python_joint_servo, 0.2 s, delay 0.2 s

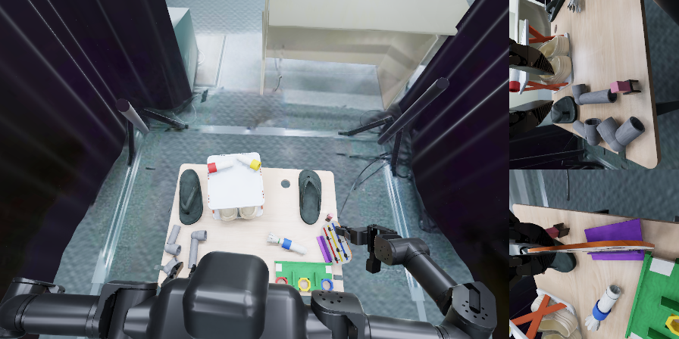R joints -33 -98 66 -108 88 -23 -18, 337 -404 120, 38 46 -80, -29 88 37, 5. L joints -7 92 -100 -160 -143 12 -72, 149 199 174, 71 -9 -70, 12 99 0, 39. Camera 58 -46 1233, 44 1 -90, 5 -100 1
right.servo_j([-0.580, -1.708, 1.159, -1.880, 1.541, -0.396, -0.317])
right.gripper.move(0.005)
left.servo_j([-0.120, 1.601, -1.737, -2.790, -2.493, 0.210, -1.251])
left.gripper.move(0.039)

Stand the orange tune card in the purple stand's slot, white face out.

right.servo_j([-0.580, -1.708, 1.158, -1.883, 1.542, -0.396, -0.304])
right.gripper.move(0.022)
left.servo_j([-0.110, 1.558, -1.747, -2.775, -2.479, 0.207, -1.296])
left.gripper.move(0.040)
